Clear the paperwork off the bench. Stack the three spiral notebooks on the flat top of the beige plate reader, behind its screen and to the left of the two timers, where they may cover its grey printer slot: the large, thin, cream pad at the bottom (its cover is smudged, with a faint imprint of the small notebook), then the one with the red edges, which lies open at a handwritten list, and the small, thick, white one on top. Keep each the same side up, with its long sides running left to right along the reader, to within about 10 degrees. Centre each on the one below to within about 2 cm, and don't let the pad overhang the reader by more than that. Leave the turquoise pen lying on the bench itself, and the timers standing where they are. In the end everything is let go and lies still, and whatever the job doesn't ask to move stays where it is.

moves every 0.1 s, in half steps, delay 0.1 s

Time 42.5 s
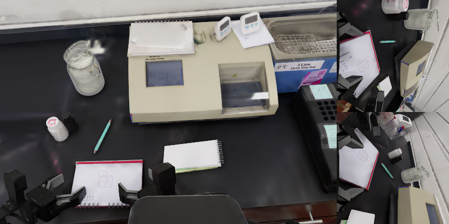C557 R469693325438540567578530554088e584693268 L431696324557542570582470451090e377620222

R497518492e500504482 L497504492
R497516492e499504483 L497504495
R495514493 L500502494503500497500
R497508497 L498500496
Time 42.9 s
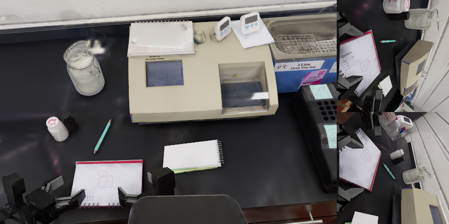C557 R469696324438540567578530554088e584693266 L430697322558540571581470450090e377621222

R498506496
hold
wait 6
R500516500502498501500 L504516501
R500532500 L506532502
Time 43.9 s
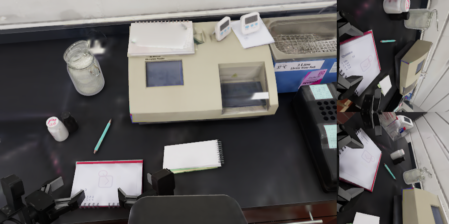C557 R469697324437538567577531555088e584693265 L430698322559539571581470450090e377622223

R498544499 L510542501
R494540498 L510542501
R493534499 L508536499
R493528499 L508528499
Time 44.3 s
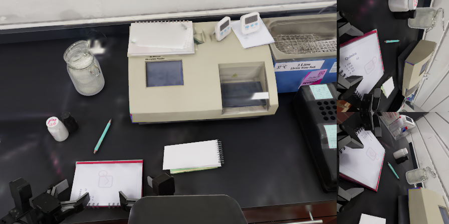C557 R468705324437539567577530556088e585693264 L432705323559539571581469450090e375626228

R490518499 L508522499
R489514498 L511516499
R481508497 L517512499
R476508495 L522510496
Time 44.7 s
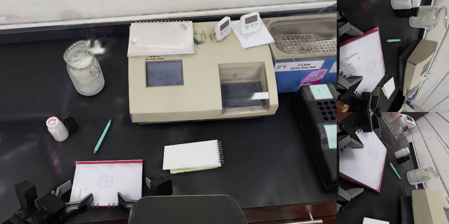C557 R466707324437538567577531555089e583694263 L434707324558538572581470450091e374628231

R478506494 L522510493
R481504494 L523508491
R484502491 L522504490
R485498490497494500500 L522502487496504499500
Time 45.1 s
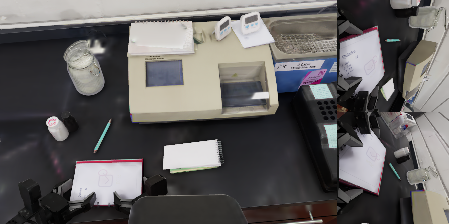C557 R464707325438538569579530554093e580695264 L435707325556539573583471452094e374628232

R485490490497494500500 L522492487496504499500
R486480488496496502508e488504495 L522482487497506497506
R488466489e486504495 L521468491500506497500
R488452492499498507500 L521458494500506497500
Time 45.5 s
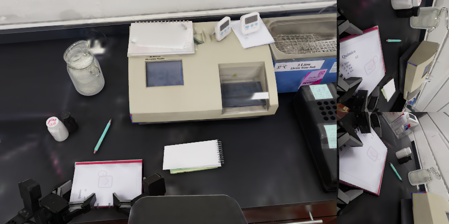C557 R464706324438541567579529555094e580695264 L435705323556541572583471453094e374626229

R488454495500496506500 L521462494501506496500
R487460494 L521468494501506496500e502482494
R487470497 L521480494500506497500e499488502
R488478495500498506500 L519490493
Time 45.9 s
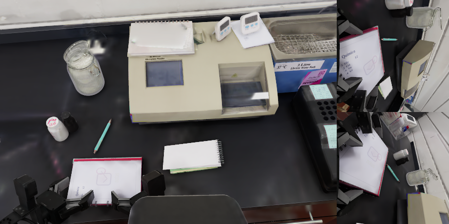C557 R464701325438541567579529555094e579695265 L435700324556541572583471452094e375623226

R487484494 L519496493
R487484494 L519496493
R488484492500496506500 L519496493
R488486492500496506500 L519496493
R488486492 L519496493
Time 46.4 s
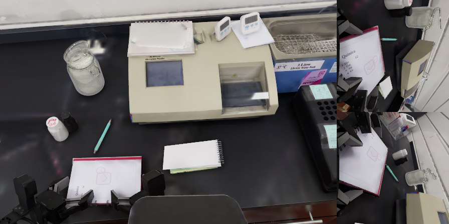C557 R464701325438541567579529554095e578695265 L435700324556541572583471452094e375623226

R488488492 L519496493
R488488492 L519496493
R488488492 L519496493
R488488492 L519496493
R488488492 L519496493
R488488492 L519496493
R495476493 L528484495501504496500
R503464497502496504500 L538472499503504497500
R516442503507498504500 L551450505505506497500
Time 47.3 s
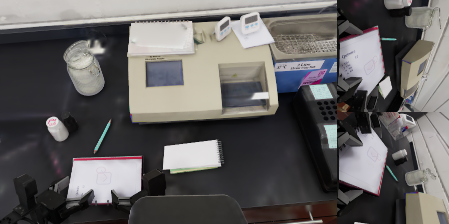C557 R465699325438540567579529555095e580695266 L436698324555540573583472453094e375622226

R525428508509496505500 L560434507508506497500
R531416511509496505500 L569424509510506495500
R535412512509496505500 L572420509510508495500
R533412510510496506500 L572418512510508498500
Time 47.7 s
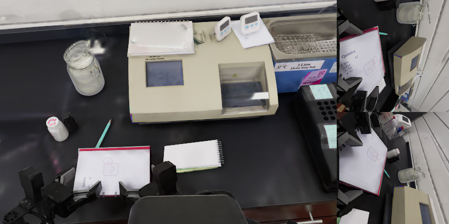C557 R473686328438537570579526556095e584692269 L445686327555537575584474452094e376622225

R534414513510496506500e515490516 L572416512510506498500
R530420521509496505500e510488522 L571420519508508497500
R530424529506496505500 L570426526508510497500e484506549
R527430545505496504500 L564432542508510497500e478512571
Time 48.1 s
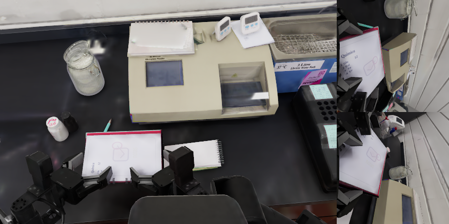C557 R482673334438533571578524557096e589689274 L453672334554533578584477451095e375623229

R524436558505496504500 L562442551504510495500
R516448561 L553452554501510498500
R510458559500496503500 L548458555501508498500
R505464549497494503500 L541464547501508498500
